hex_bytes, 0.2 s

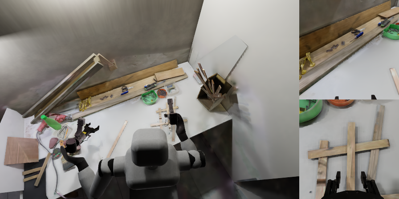R 146 1260 581, -3 85 53, 100 0 6, 45. L -465 1155 440, 25 59 77, 95 1 -31, 71. Camera 1311, -2 86 51, 100 2 0

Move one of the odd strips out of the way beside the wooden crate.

7F680580780080080061C800800800800800800000
